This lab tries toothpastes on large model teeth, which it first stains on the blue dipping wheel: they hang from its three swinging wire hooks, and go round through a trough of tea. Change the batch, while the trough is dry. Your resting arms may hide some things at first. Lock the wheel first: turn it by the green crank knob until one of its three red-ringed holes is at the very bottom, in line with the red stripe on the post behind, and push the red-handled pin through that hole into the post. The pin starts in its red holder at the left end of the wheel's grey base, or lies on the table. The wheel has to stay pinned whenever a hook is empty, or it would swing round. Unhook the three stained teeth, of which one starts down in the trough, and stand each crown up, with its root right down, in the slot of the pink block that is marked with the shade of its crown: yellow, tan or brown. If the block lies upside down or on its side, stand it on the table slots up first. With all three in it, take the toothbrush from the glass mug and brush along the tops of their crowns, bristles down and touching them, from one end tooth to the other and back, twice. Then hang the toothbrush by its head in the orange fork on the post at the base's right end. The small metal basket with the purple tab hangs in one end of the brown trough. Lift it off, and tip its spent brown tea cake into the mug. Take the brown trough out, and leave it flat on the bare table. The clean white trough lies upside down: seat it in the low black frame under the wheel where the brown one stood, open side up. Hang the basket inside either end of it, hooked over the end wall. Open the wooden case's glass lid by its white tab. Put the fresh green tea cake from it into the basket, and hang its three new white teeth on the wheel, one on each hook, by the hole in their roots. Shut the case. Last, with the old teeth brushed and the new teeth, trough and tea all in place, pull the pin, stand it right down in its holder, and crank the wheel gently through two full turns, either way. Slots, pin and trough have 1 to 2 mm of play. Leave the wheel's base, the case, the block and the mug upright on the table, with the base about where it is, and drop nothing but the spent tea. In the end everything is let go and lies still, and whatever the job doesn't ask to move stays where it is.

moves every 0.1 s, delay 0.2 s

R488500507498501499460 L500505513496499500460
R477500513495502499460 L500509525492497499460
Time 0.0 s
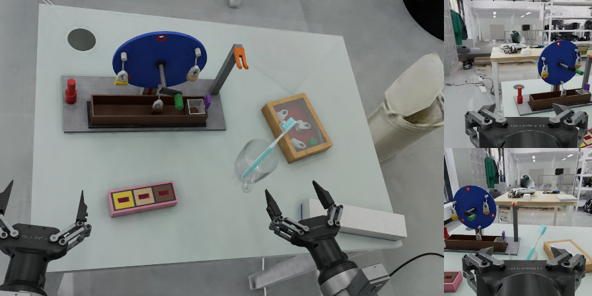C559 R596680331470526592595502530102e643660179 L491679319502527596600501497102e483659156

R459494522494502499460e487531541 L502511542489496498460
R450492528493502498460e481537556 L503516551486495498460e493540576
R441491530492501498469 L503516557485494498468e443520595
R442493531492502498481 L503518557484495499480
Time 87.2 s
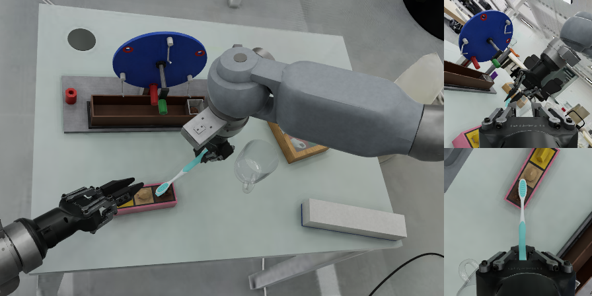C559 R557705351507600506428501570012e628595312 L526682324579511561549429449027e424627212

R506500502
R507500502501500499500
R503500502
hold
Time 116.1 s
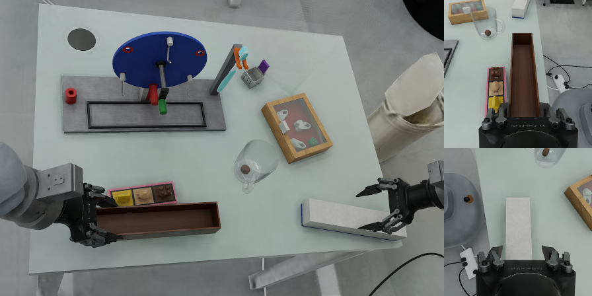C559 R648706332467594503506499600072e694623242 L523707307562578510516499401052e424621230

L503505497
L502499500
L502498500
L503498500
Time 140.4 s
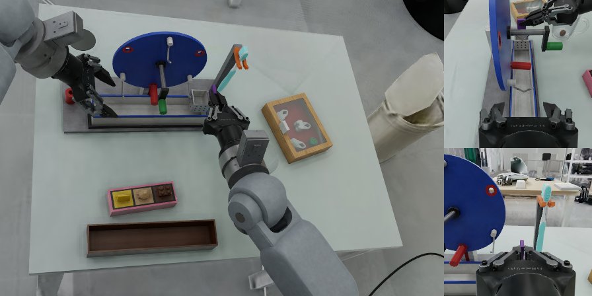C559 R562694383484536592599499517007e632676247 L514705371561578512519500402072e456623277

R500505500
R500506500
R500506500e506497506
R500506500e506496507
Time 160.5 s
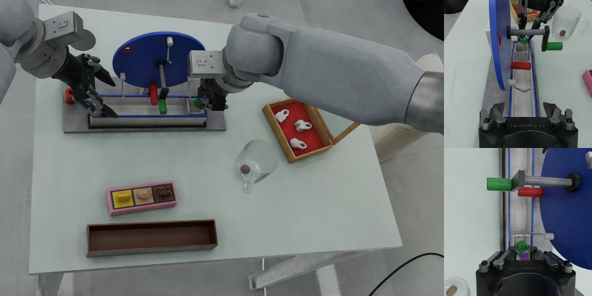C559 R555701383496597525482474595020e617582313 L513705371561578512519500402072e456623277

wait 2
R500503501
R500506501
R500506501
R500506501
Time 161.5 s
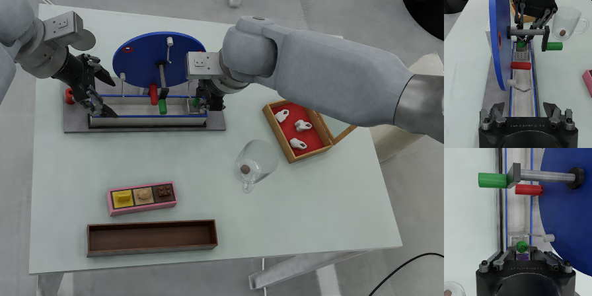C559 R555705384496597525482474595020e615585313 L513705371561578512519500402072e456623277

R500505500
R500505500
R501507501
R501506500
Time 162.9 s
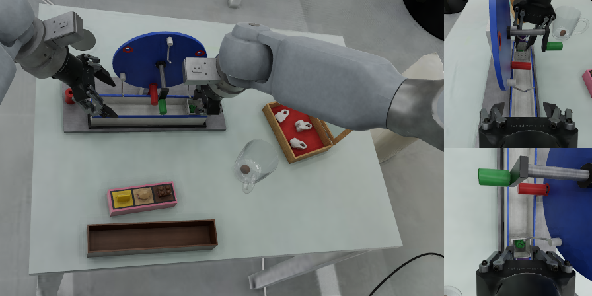C559 R554708384496597526481474595026e614588313 L513705371561578512519500402072e456623277

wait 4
R500488500
R501477499
R511468492500501502500
R521467483498502503500
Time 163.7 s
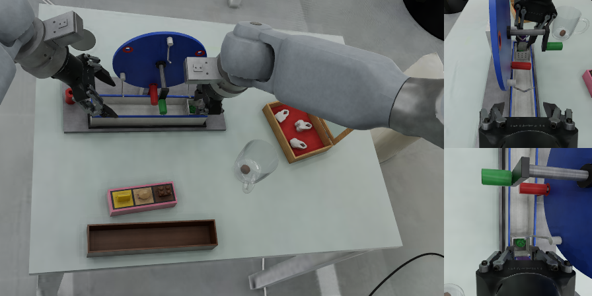C559 R555706384496597525481475595026e616586313 L513705371561578512519500402072e456623277

R532468476496503504500
R535469473496503504500
R543478477495503505500
R548487480494504506500
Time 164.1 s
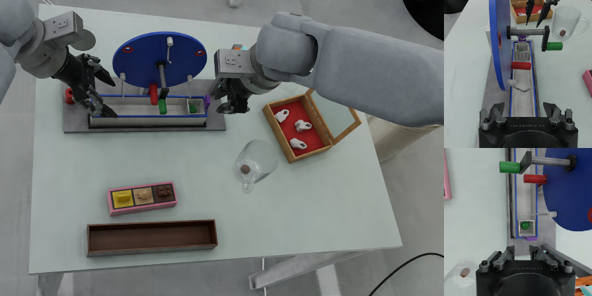C559 R565693377493597522485477596026e630576310 L513705371561578512519500402072e456623277

R556498487493505506500
R556503490493505507500e541499481
R557507493493505507500
R557508494493506506500
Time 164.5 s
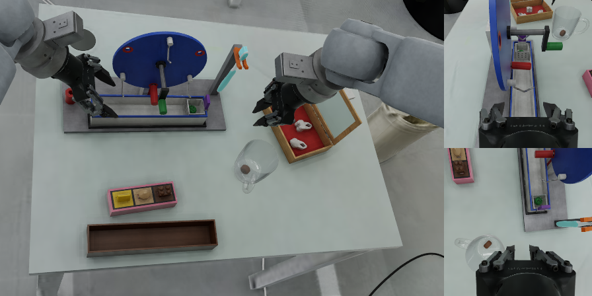C559 R585689370485598514491485598026e649571303 L513705371561578512519500402072e456623277

R554516502494506505500
R551525508495505505500
R543536513495504504500e508536502
R536540518496505504500e499541508
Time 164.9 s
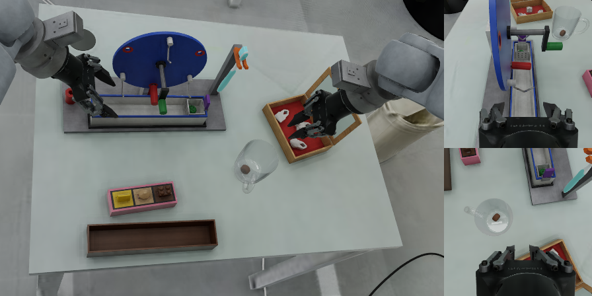C559 R606694369477597506498494600026e660575297 L513705372561578512519500402072e456623277

R523533517497504503500
R518525515498503501500
R507512510
R502504505
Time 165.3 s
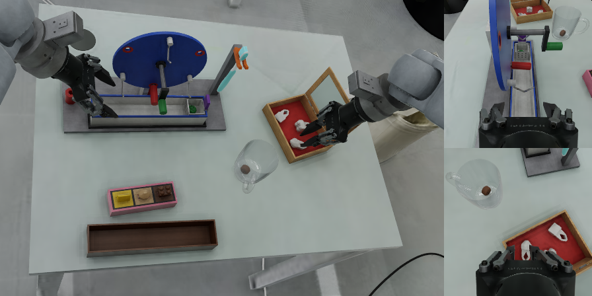C559 R619708374472596501503500600026e661587299 L513705372561578512519500402072e456623277

R498499502
R498499502
R498499501
R498499501
R498499502
R498499502
R498499501
R498499501
R498499502
R498499501
R498499501
R498499502
R497499502
R498499501
R498499501
R498499502
R498499501
R498500501
R498499502
R498499502
R498499501
R498499501
R498499501
R496504502500501501500
R495508502500502501500
R496511501
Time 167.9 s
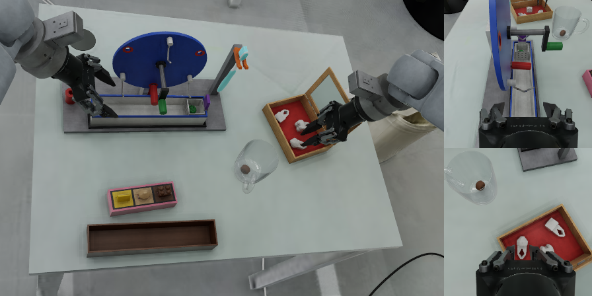C559 R620710375472596501504500600026e659590300 L513705372561578512519500402072e456623277

R497508501500502500500
R497506502
R497506501
R497508501
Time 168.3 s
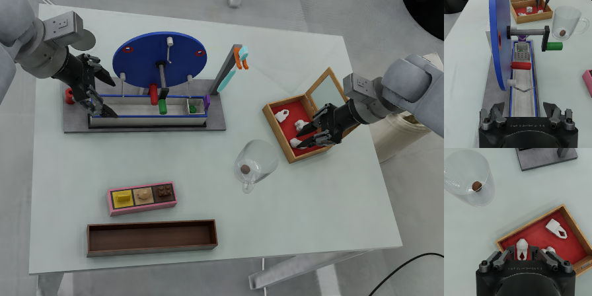C559 R619714375472596502506500600026e658592301 L513705372561578512519500402072e456623277

R497508501
R498505501
R498502501
R499500502
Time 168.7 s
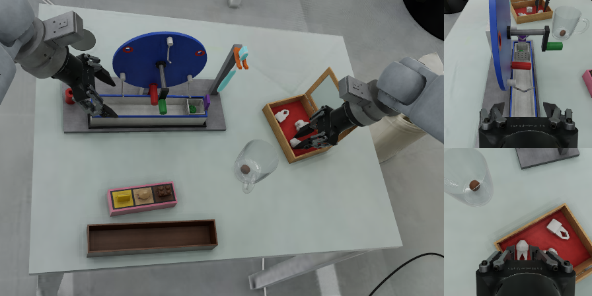C559 R618716375472596502506500600026e657593302 L513705372561578512519500402072e456623277

R499500502501500500483
R499500501500500500483
R499500500500500500488
R500500500500500500489
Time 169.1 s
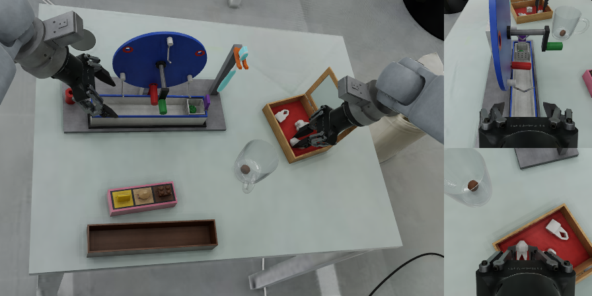C559 R618716376472596502507500600021e657593302 L513705372561578512519500402072e456623277

R500500500500500500489
hold
hold
hold
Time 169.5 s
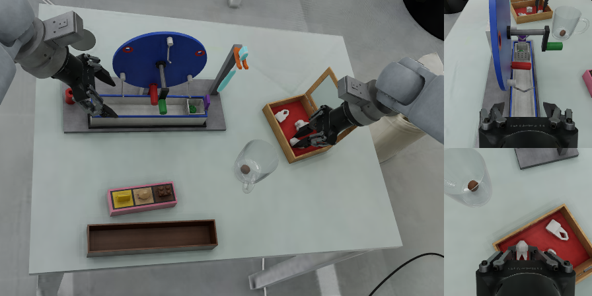C559 R618716376472596502506500600021e657593302 L513705372561578512519500402072e455622276

hold
R500488500 L495495492
R500475500 L489491483
R500464499 L483486472
R500462496501499499490 L483482465
R498455488500496498490 L481479461
R497448482500494496490 L481478459
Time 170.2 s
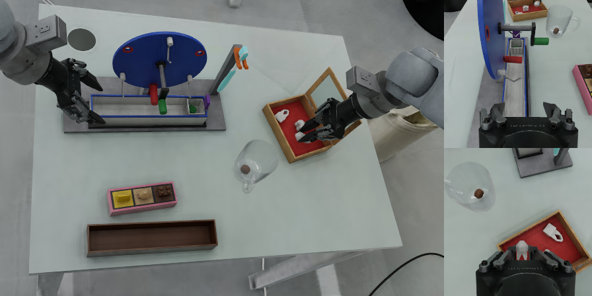C559 R618706375472596502506500600021e660587299 L506701364561578513520500402072e446621268

R489445481501490494490e512469484 L481478458
R482446480501487492490e505471488 L481478459
R465458484502480489490 L482479461
R456471490504474485490 L482481463
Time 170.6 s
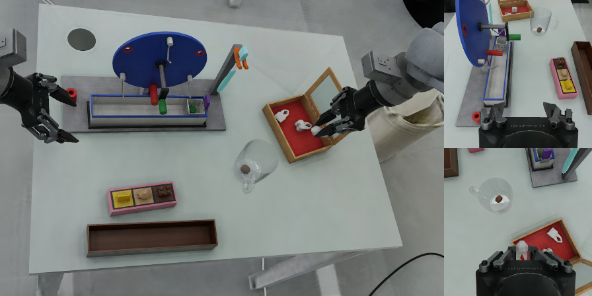C559 R615684367481598499493500600021e661573296 L495692346561578513520501402072e431616251

R449485491504471482490 L487485470
R452493493505472482490 L491489478
R451496494506472483490e447487518 L498494488
R451496494507472484490e448490514 L501498496
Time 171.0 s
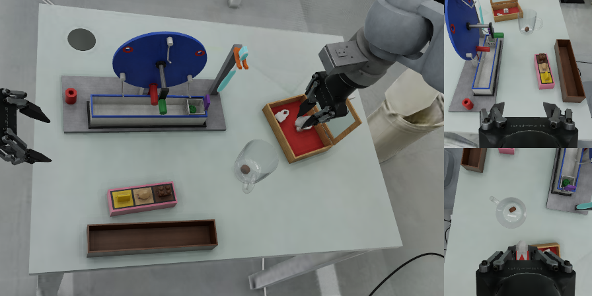C559 R598676365501600502461499592021e650564299 L488686335561578513520501402072e424611240

R446495494509472486490 L503499499
R447495493510472486490 L502499500
R447494494512472487490 L502500500
R446495495514472488490e460500504
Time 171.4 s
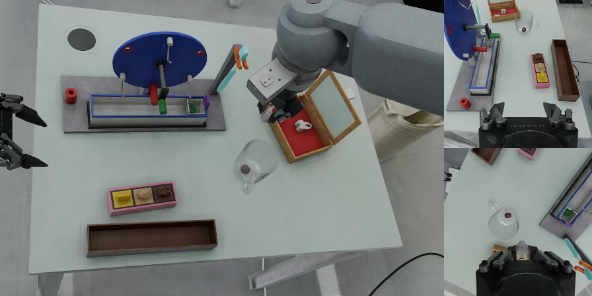C559 R577674363520596518429502570021e629559305 L488685333561578513520501402072e423611237

R446495494516472490490e468506504
R442498489515473494490
R441498489517473495490
R443496492519474496490e470510502
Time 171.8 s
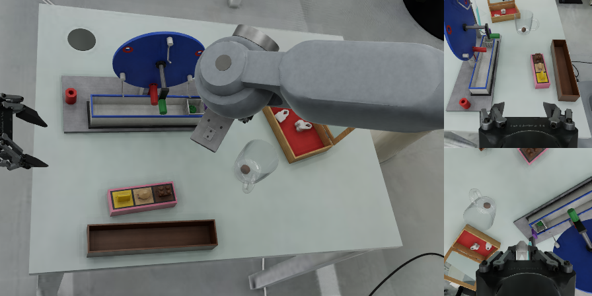C559 R552671360520584551406502533021e611559306 L488685333561578513519501402072e423610237

R444501493520475498490e487537513 Le499494501
R443510491519476501490 Le499494501
R451530495515481501490
R460543502511486501490e499583515
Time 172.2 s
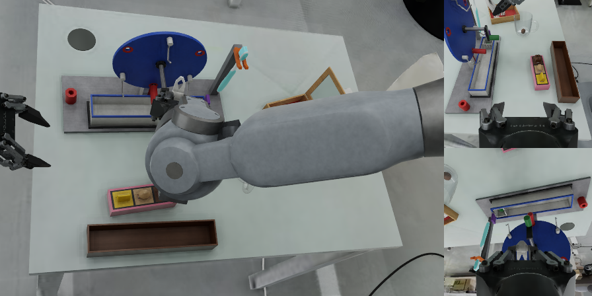C559 R531668360502565576400501502021e602566308 L489685333562578512519500402072e423610238

R475555510506492501490
R485557514503497502490
R491544515503498501490e502557498
R494536509e504547496
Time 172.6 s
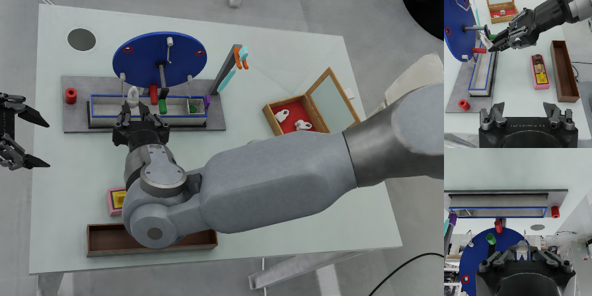C559 R515684361485552584402500482021e601593313 L488685333562578512519500402072e423609238

R498518506
R500506503
R500500502
hold
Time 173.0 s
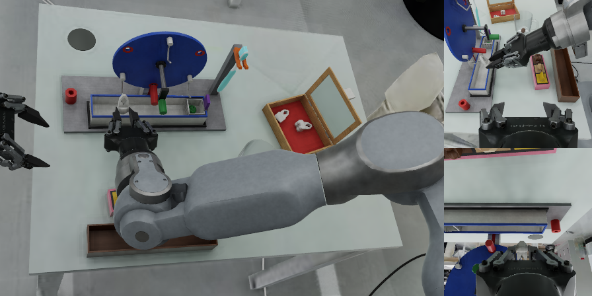C559 R513695364483551585402500481021e601608312 L488685333561578512519500402072e423609238

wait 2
R500502502501500500490
R500504504
R500506505e507520497
R499505505e510525496
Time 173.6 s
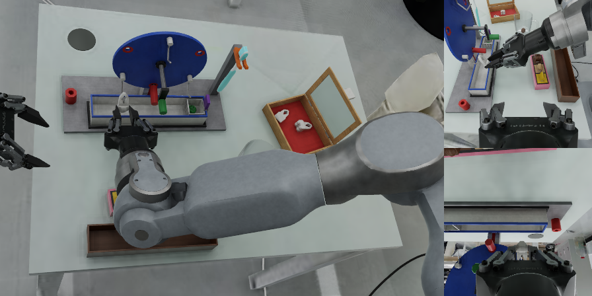C559 R513696365484550585402500481021e601609311 L488685333561578512519500402072e423609238

R502506503
R501504504500501500490
R499503506e504517496
R499503504e507519495
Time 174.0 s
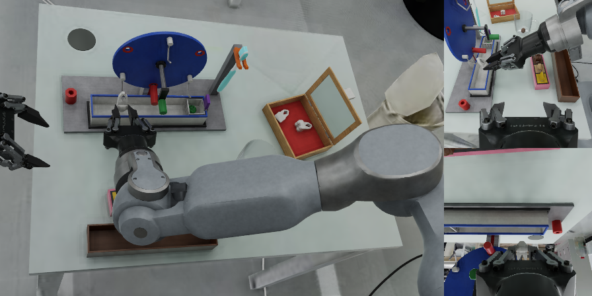C559 R513697366484550585402500481021e604616310 L488685333561578512519500402072e423609238

R502506503501501500490
R501505505503501500490
R500503503
R499504502502500501490e504517495
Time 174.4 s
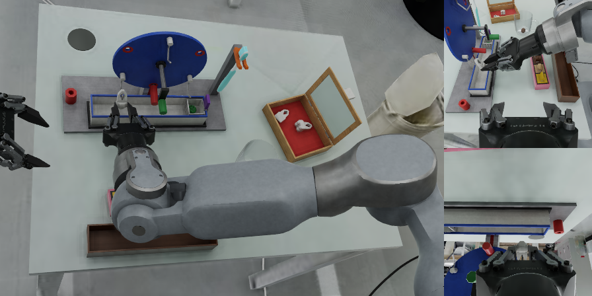C559 R512698368484548586402501481021e605621309 L488685333561578512519500402072e423609238

R499504504503500501490e506520493
R503508502
R501503502
hold
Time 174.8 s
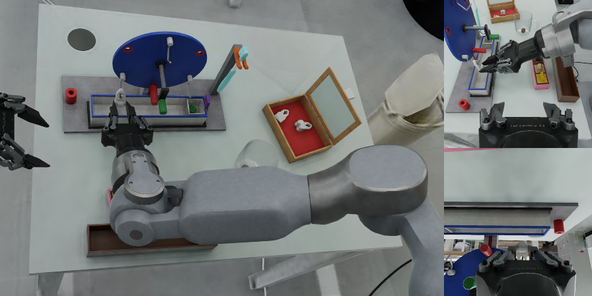C559 R512700369483545588402501481021e606626307 L488685333561578512519500402072e423609238

hold
hold
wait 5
R500500500500500500514
R500500500500500500513
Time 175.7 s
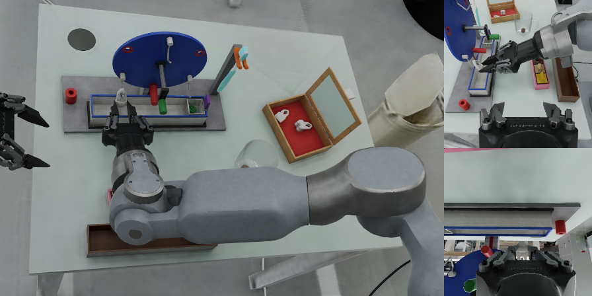C559 R512700370484545588402501482021e606626307 L488685333561578512519500402072e423609238

R500500500500500500510
hold
hold
hold
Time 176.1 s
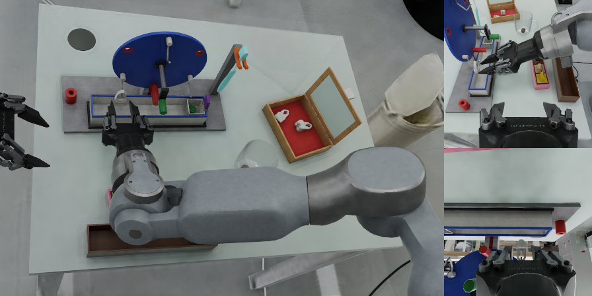C559 R512700370484545588402501482033e606626307 L488685333561578512519500402072e423609238

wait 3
R503493489
R505486478
R508469476498500499500
R512456480497500498500e522485506
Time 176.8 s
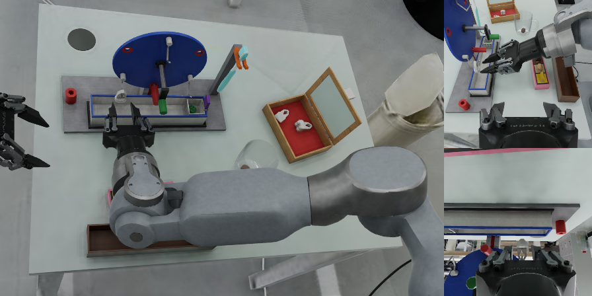C559 R513699367484545588402501482033e607625307 L488685333561578512519500402072e423609238

R517445485496502498500e525481507
R521446484494503498500
R533457493489507495500
R547469500484511493500
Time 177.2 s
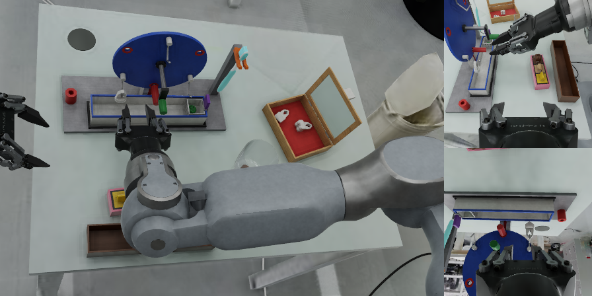C559 R519683360489551585401504485033e614618310 L488685333561578512519500402072e423609238

R555485510481514493500
R557491519483515492500
R561502520482517494500e518468500
R561502521483518496500e518473499
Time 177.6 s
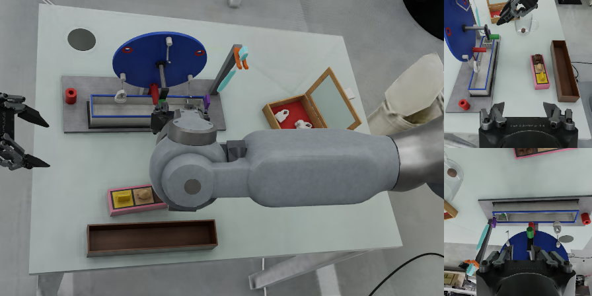C559 R540675360510574567401514500033e622601313 L488685333561578512519500402072e423609238

R562503522483520499500
R562504521484521501500
R562505520485522505500
R561505518486522507500e527489493
